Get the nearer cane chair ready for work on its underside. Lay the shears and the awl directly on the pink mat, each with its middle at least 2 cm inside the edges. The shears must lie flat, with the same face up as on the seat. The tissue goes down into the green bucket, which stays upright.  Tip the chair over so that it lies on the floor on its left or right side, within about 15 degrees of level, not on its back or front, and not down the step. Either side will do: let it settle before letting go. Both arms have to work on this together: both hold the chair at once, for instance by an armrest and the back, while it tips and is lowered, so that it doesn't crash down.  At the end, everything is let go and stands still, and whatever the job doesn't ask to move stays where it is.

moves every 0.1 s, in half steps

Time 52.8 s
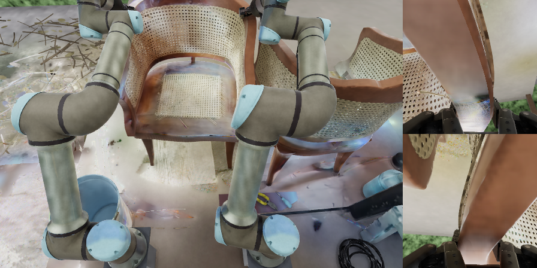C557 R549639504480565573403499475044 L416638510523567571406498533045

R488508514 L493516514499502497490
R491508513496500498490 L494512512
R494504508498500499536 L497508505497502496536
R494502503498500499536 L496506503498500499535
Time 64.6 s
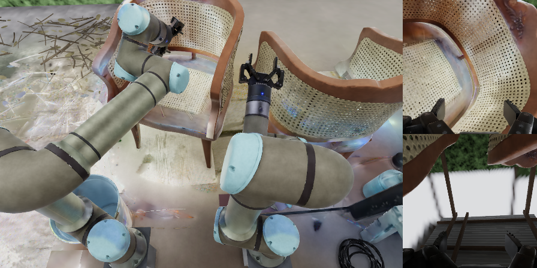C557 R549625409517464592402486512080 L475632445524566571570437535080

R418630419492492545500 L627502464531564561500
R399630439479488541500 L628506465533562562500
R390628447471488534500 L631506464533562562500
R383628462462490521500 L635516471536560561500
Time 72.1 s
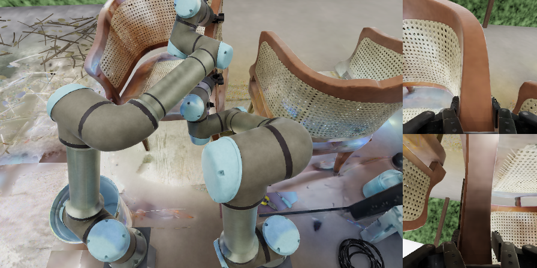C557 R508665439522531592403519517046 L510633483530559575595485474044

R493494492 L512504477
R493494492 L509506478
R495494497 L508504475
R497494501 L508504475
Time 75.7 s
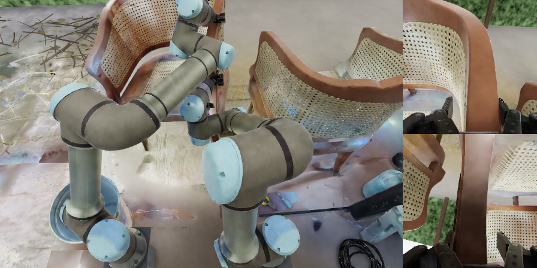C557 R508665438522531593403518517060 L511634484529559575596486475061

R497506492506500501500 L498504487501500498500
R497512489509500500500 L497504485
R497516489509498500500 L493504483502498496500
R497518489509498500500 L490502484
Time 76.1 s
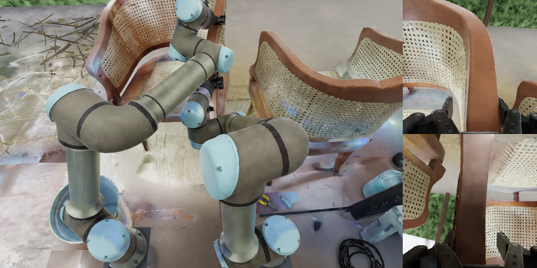C557 R508666437522526594403517518060 L511634481530558576595485474061

R496514491506498501500 L490502488504498497500
R497512492504500500500 L491502491
R500500500500500500500 L500500500500500500500
R500500500 L500500500
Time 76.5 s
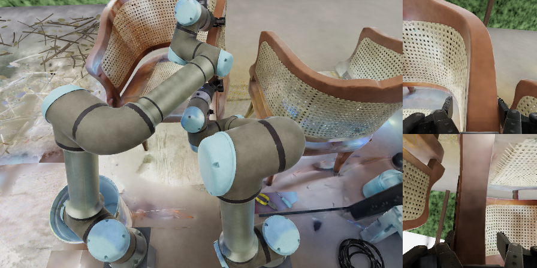C557 R508667436522524595403516518060 L511634479531557576595484474061

L506496519
L501496519
L499506511
L498506504
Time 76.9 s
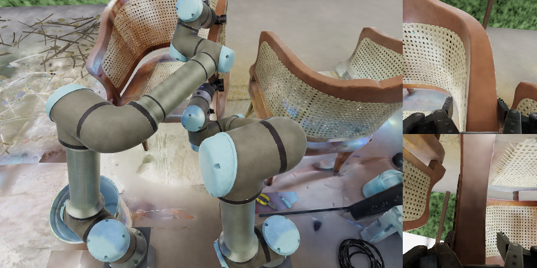C557 R508667436522525594403516518060 L512633481530558576595484474061

L498506504
L498504504
L498504504
L496504503
L496504503
L496504503
R501500498 L502504501
R504502497504500502500 L505506498
R512508495 L513510496501500503500
R516512495503500504500 L519512494
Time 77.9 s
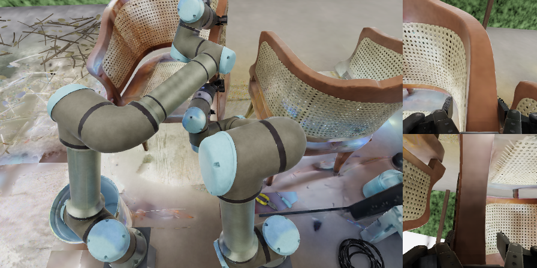C557 R509667435521523595403515518060 L513634481530558576595484474061

R524518492 L528518490502500505500
R527520491502500505500 L531518489
R532524490502500505500 L536522487502498505500
R532524490501500507500 L539522486502500505500
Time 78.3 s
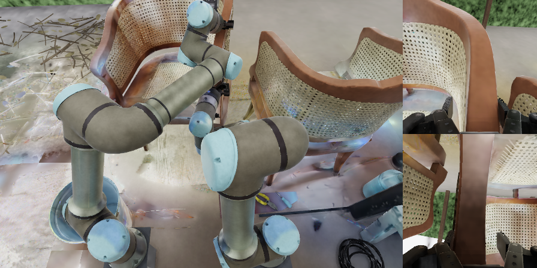C557 R513670434521523595402512518060 L518637479529558576596487474061

R532526490502500505500 L539522486503500506500
R531524489502500505500 L536522487503500506500
R528522490502500505500 L535520489502498505500
R528524490502500505500 L533520488502498505500
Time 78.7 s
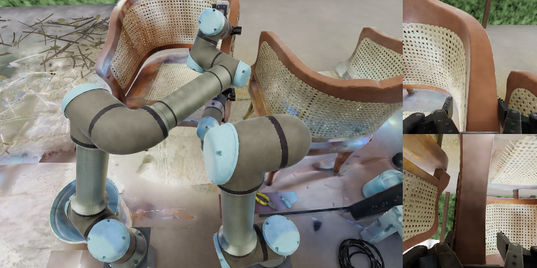C557 R520675432520523595402508519060 L526642476526558577596492474061

R527522491 L532520490502500505500
R527522491502500505500 L532520487
R523520494 L528518490502500505500
R520520492502500505500 L525516491
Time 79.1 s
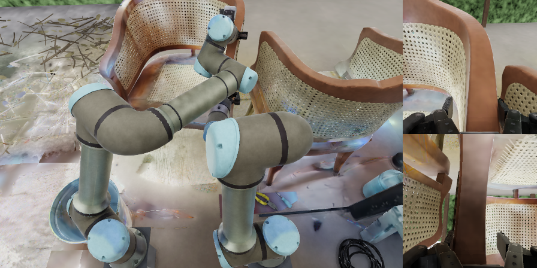C557 R524679430519522596402505519060 L532645474525558578596495473061

R516518495 L520512492
R514516494 L519512494501500503500
R513514498499500502500 L513508496
R513514496499500502500 L516510495
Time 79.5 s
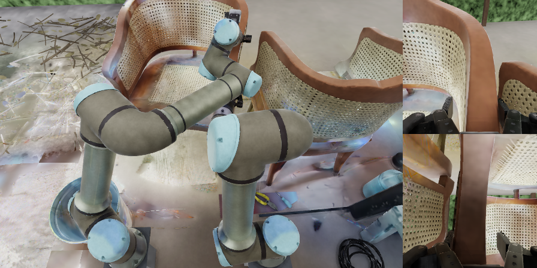C557 R527681429519522596402504519060 L535647473524558578596496473061

R511512497500498504500 L513508496501498503500
R512514495 L513510496
R511512497501500503510 L511508497503498504510
R508512497502500501510 L511506497502500501510
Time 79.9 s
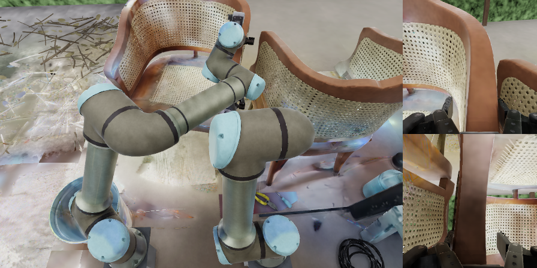C557 R529683428518522596402502518064 L537649472522558579597498474066

R505508498502500501510 L507504499502500501509
R504506500 L509502496
L505500498
L504498497
L504498497
L504498497
L504498497
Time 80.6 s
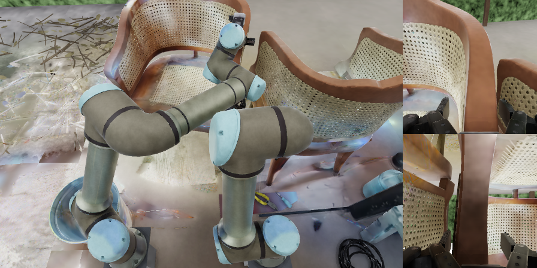C557 R529684428518521596402501518069 L538650472522557579597498474070

hold
hold
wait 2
R501492494503500499510 L499500493500500500510
R501486489507502499510 L499502488499500502510
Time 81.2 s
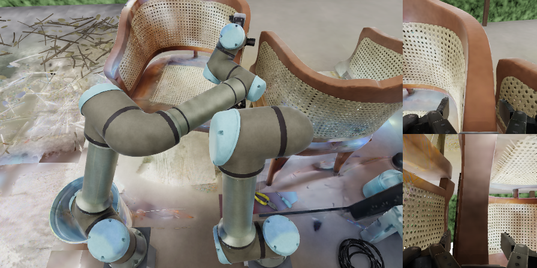C557 R530684428518521596402501518070 L538650472522557579597498474070

R499474479515502497510 L496506478499500502510
R497468476522502498500 L495508470496500503500
R497464471524500497500 L493510465
R499464472524502497500 L495508466496502503500
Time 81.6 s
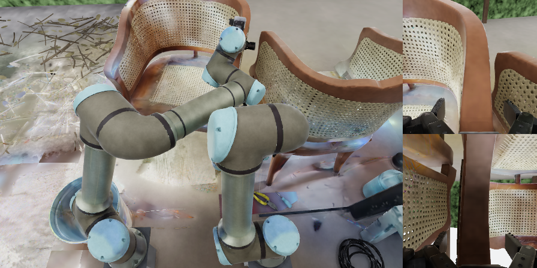C557 R530678424520509598402500520080 L538651467522559578596499474080

R499470477520502497500 L496508473
R498478483514502498500 L498504478
R497488492507500499500 L498504490
R497496496
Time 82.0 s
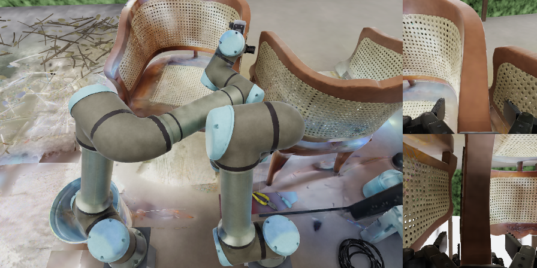C557 R530673421521499598402499521080 L537652462522560577596500473080

hold
hold
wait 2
R500498509500498500491 L501504507500498500491
R505498516498498499491 L502508514500498500491
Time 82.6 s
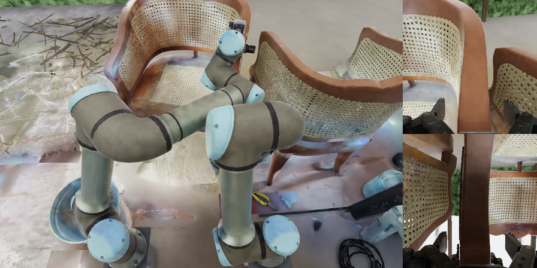C557 R529674421520499598402500520080 L537652463522560577596500473080

R506500514498500499482 L500510513500500500483
R503498506498500499491 L499508506502500501491
R502498501500500500485 L499504502502500501485
R500498500500500500493 L500502500500500500493
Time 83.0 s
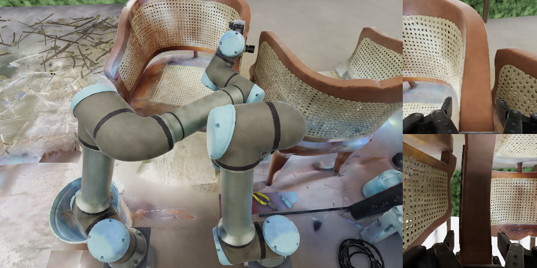C557 R530673423520500598402500520059 L537653464521559578596500473059

R502500501500500500494 L503504499499500502493
L500504500
hold
hold
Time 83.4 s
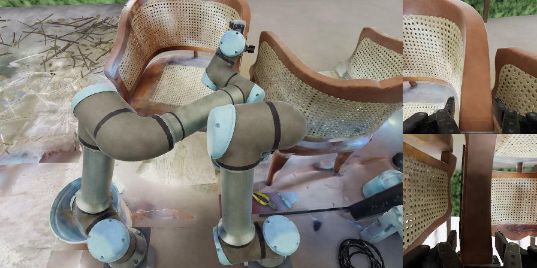C557 R530673423520500598402500520055 L537653464521559578596501474056

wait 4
R500500500500500500494 L500500500498500499494
R500500500502500501494 L501500498498500499494
R500500500502500501487 L501500498498500499488
R500500500503500499493 L499498502500500500493
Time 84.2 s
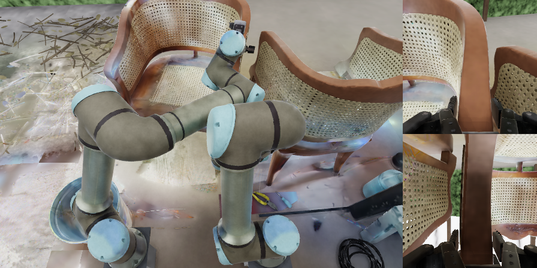C557 R530674423520499598402500520047 L537653464521560577596500473047

R500498500501500498494 L499498502500500500494
hold
hold
hold
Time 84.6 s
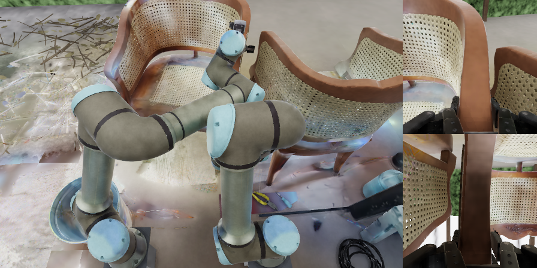C557 R530674423519499598402500519044 L537653464521560577596500473043

hold
R500498500500502500460 L499500502500500500460
R497496501500502500460 L499498502498500499460
R496494503500502500460 L496498503498500499460
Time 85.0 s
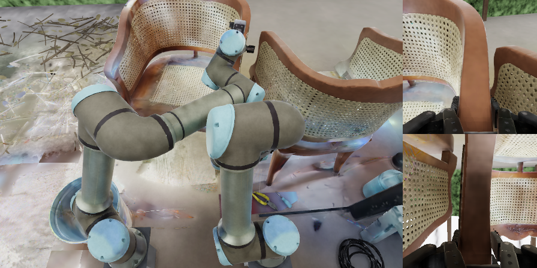C557 R530674423520499598402500520044 L538653464521560577596500473043

R496494503 L495496504
R494492503 L495494506
R493490505 L492492507
R489486508500498500490 L490490511
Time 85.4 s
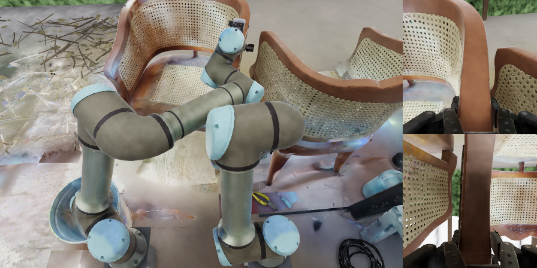C557 R530673424521499598402501521045 L537652465522560577596499473043

R488484510498498499490 L487488511498500499490
R485478512 L485484517
R481476515499498497490 L482482518497500496490
R477470518497498496490 L477478522
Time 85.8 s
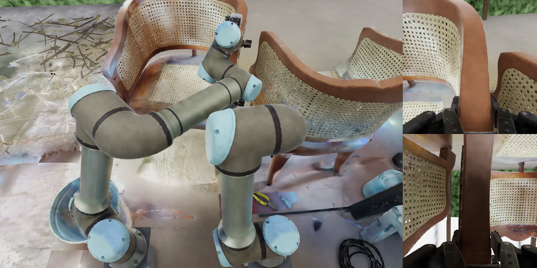C557 R528670426521501598402502521045 L535650467522561576596498473043

R472466519 L476476524496500495490
R468464522497498496490 L473474526
R467462524498498495490 L472474528496500495490
R500500500500500500490 L500500500500500500490
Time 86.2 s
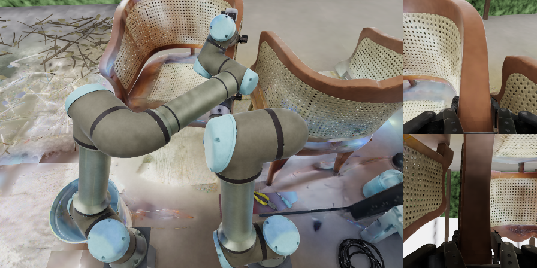C557 R525666429521502598402504521045 L531647470523562575596497474043

R500500500 L500500500500500500490
R497502496 L495494506
R497500496 L494492503
R497500494 L500496500
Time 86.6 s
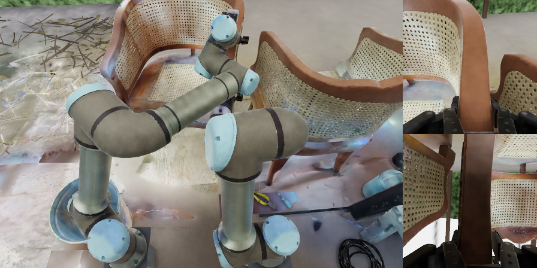C557 R526667429521503598402504521045 L532648469523563574596497473043

R501506489 L499498497
R506510488 L503500495
R507510490 L502500492
R509512491 L500494500
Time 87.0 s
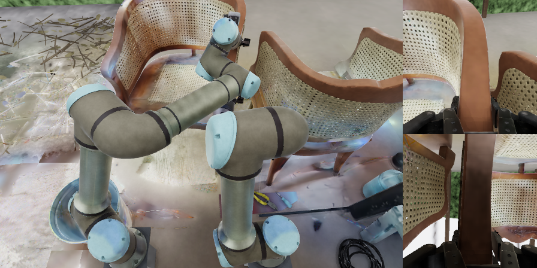C557 R527668427520502598402504520045 L533649467523563574596497473043

R513516489 L502498496
R512514490 L504496497
R506510497 L500492500
R505510494 L494486503
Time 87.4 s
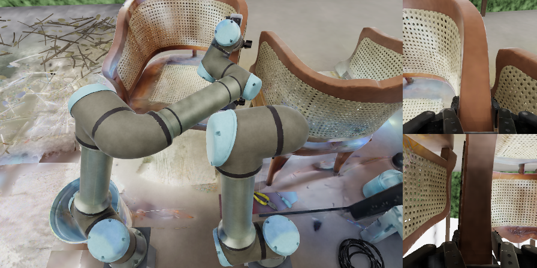C557 R528670426520502598402504520045 L535651466523563574596497472043

R505510496 L497492496
R505510496 L499492497
R503506499 L496490500
R503506499 L495490502
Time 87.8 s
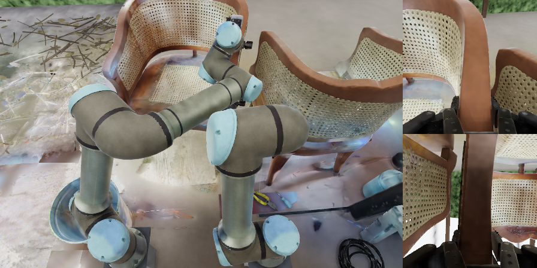C557 R529670426520501598402504520045 L536651466523563575596497473043

R503506504498500499515 L495492504503498499518
R503506506498500499515 L496494507503498499517
R503506506498500499515 L496494507503498499517
R501502503500500500512 L497496505500500500513
